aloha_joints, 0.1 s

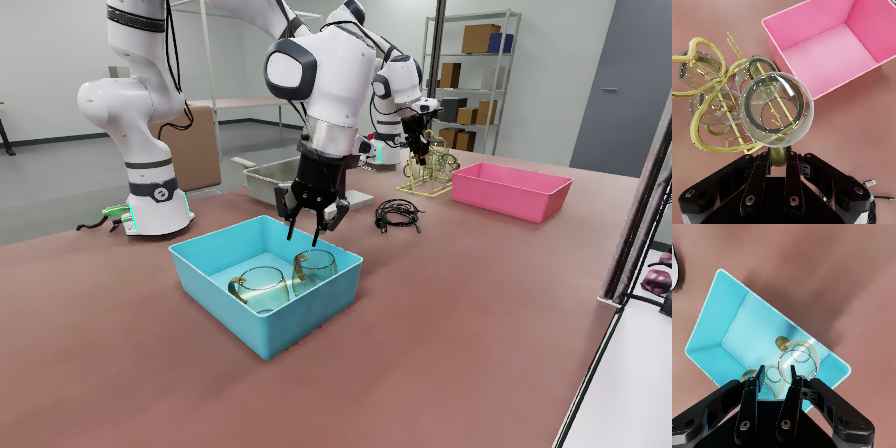R joints 19 18 -9 -115 -4 120 -115, 533 -448 142, -18 -16 -97, 75 62 -25, 44. L joints 42 -44 -93 -143 -38 132 -81, 347 262 138, 16 28 -95, 88 -48 1, 17. Camera 990 -823 429, -64 65 -40, 71 70 1
[0.736, -0.774, -1.623, -2.503, -0.668, 2.306, -1.411, 0.20, 0.334, 0.319, -0.150, -2.015, -0.077, 2.101, -2.009, 0.50]

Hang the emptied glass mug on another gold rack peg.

[0.868, -0.753, -1.796, -2.489, -0.752, 2.408, -1.399, 0.00, 0.333, 0.326, -0.151, -2.014, -0.079, 2.107, -2.010, 0.51]
